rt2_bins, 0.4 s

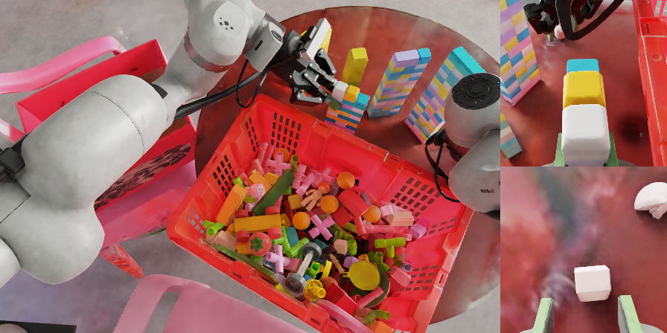R 456 -504 32, 1 -38 -93, -100 -3 0, 47. L 541 -193 174, -33 -81 -49, -93 38 1, 24. Camera 102 -74 878, 37 6 -93, 6 -100 -4

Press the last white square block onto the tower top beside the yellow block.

0 128 128 128 129 129 128 124 128 128 128 128 128 128 255
